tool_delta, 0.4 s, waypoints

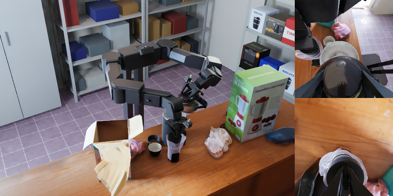R 155 1060 1205, 12 96 -26, -77 -8 -63, 12. L 201 939 1376, -70 68 -20, -38 -12 92, 59. Base. Camera 1235, 0 56 83, 100 0 0

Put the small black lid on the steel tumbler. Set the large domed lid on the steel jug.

R494501505501498500488 L500500500500500500459 B500500500
